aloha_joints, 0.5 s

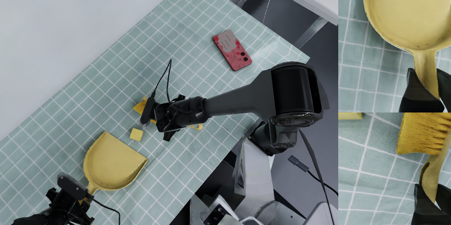R joints 42 104 -59 -18 56 31, 252 -143 49, 7 -25 -97, 39 -89 26, 22. L joints 0 95 -48 -29 47 97, 279 222 63, 6 -33 -94, -98 -19 1, 29. Camera 145 5 751, 19 -20 -96, -72 -69 0
[0.002, 1.657, -0.846, -0.499, 0.827, 1.699, 0.29, 0.735, 1.808, -1.034, -0.309, 0.983, 0.535, 0.22]

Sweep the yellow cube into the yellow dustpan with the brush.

[-0.025, 1.639, -0.809, -0.496, 0.787, 1.697, 0.00, 0.812, 1.851, -1.090, -0.337, 1.060, 0.612, 0.00]
